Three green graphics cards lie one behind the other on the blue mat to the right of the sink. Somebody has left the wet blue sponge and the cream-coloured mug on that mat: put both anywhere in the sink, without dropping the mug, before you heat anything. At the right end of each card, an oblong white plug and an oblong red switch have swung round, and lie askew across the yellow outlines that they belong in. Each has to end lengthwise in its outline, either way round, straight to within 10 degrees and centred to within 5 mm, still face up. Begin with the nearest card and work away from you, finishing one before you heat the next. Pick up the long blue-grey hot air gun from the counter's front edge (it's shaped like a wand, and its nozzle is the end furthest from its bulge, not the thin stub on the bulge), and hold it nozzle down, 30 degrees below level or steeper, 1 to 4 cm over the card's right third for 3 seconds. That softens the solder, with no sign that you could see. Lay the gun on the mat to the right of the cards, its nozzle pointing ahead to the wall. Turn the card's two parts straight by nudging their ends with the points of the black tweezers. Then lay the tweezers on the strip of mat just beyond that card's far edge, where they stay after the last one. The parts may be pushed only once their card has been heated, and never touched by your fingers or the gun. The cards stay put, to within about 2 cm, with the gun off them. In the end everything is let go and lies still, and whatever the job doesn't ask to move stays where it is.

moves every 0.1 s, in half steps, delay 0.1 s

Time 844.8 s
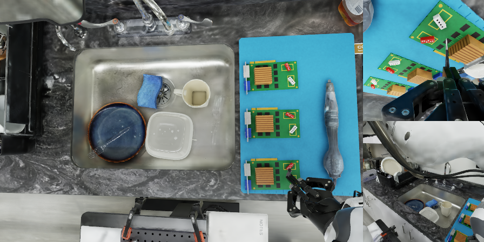C581 R546696228463579549420499440004e480572163

R524488512507506504496
R525488510507508504496
R524490509507506504496
R522494505504504501496
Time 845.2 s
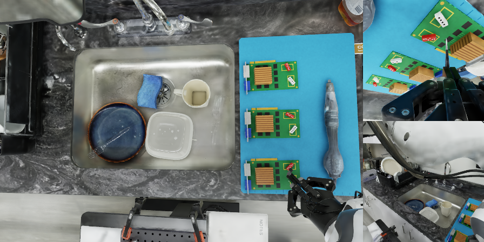C581 R546695229463577551419499442004e480572163

R516498506
R511504506
R505506504
R500506503
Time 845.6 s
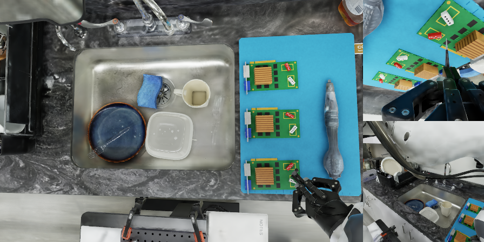C581 R549694229463576553418500443004e481573163

R499504502
hold
hold
R497498500
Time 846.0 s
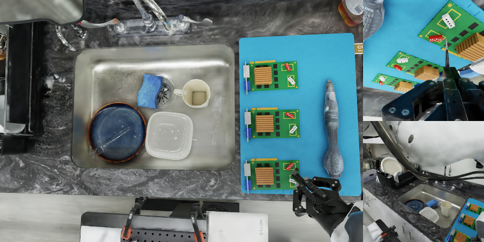C581 R549695230463577553418500443004e482573164

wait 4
R498496490
R494494485
R490492474
R482492465
R476492460
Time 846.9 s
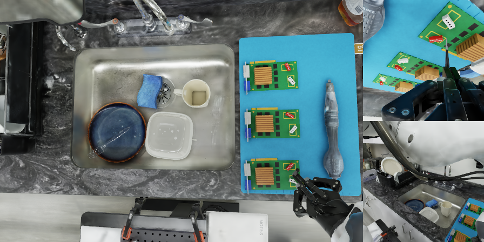C581 R550695229464577553418500443004e482573164

R469492456
R466496459
R467498462
R472504471
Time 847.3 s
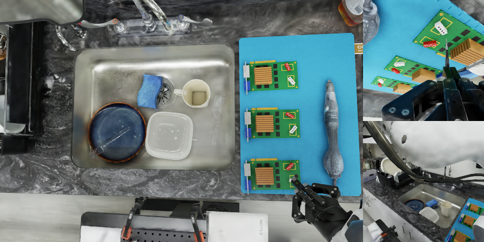C581 R548696225463576553417500444004e481573163

R477510478
R486512486
R495514491
R501514493
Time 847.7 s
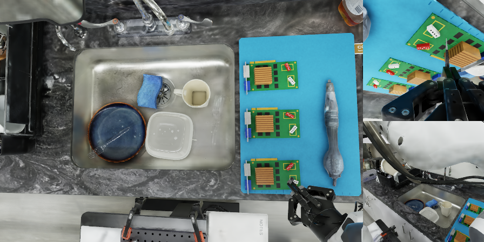C581 R546697224462576553418499443004e481572162

R505516497
R508520499
R510520500
R512520502
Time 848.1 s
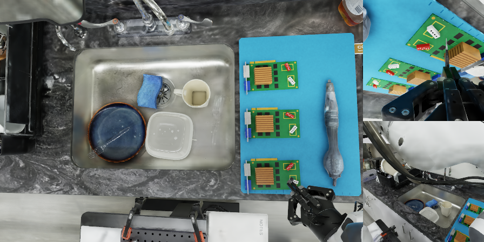C581 R546697224463576553418500443004e481572162

R514516501
R514514501
R513512503
R512510502
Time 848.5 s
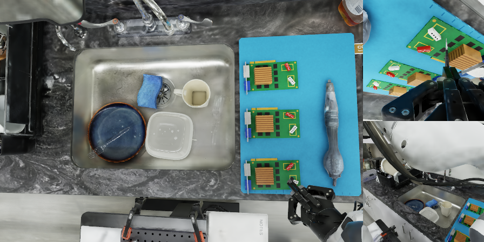C581 R547698224463576553418499443004e482573163

R510510500
R508510499
R507510501
R506508499
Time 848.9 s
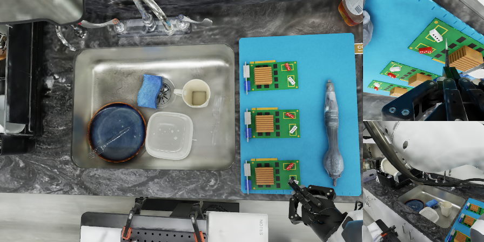C581 R548699224463577553418500443004e482573163

R503504500
hold
hold
hold
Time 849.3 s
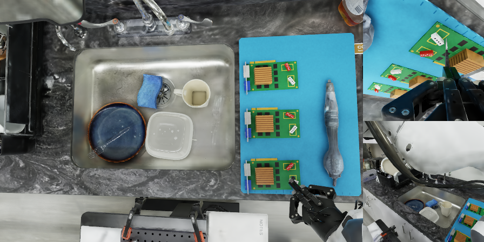C581 R548700224463577552418500443004e483574164

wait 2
R500498503
R502500507
R504500511
R504502514
R504502514
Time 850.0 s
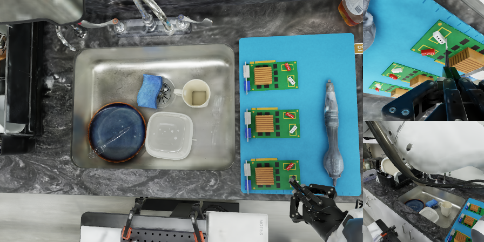C581 R548700225463577553418500443004e483574164

R504504514
R502504510
R502504507
R502504504
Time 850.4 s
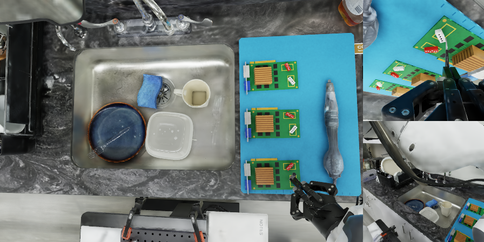C581 R549699226463576553418501442004e483574165

R502504504
R502504504
R502504504
R500502503
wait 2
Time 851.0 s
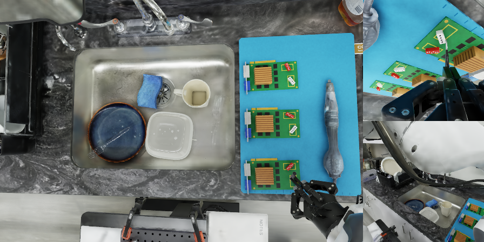C581 R549700227463577553418501442004e483574165

hold
hold
hold
hold
